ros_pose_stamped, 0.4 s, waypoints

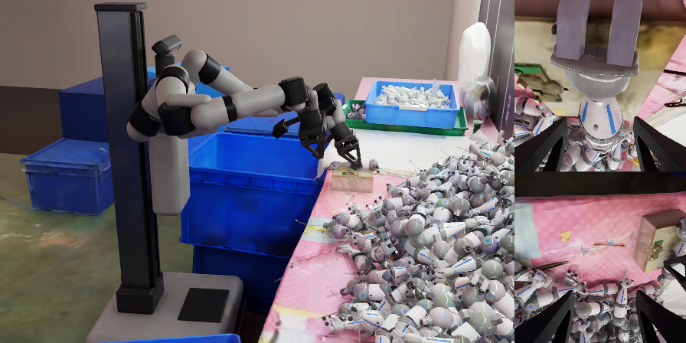R 466 -210 179, 30 29 -91, 6 95 32, 51. L 585 -14 80, 53 -11 -84, 6 99 -9, 55. Camera 449 -1690 651, -10 93 -34, 99 11 0
right_pose: {position: {x: 0.4659, y: -0.2095, z: 0.1789}, orientation: {x: 0.053, y: 0.976, z: 0.155, w: 0.144}}
right_gripper: {position: 0.0513}
left_pose: {position: {x: 0.5848, y: -0.0144, z: 0.0797}, orientation: {x: 0.015, y: 0.960, z: -0.052, w: 0.276}}
left_gripper: {position: 0.0549}

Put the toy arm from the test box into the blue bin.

right_pose: {position: {x: 0.4660, y: -0.2096, z: 0.1788}, orientation: {x: 0.053, y: 0.976, z: 0.155, w: 0.144}}
right_gripper: {position: 0.0523}
left_pose: {position: {x: 0.5850, y: -0.0145, z: 0.0795}, orientation: {x: 0.014, y: 0.959, z: -0.056, w: 0.277}}
left_gripper: {position: 0.0000}
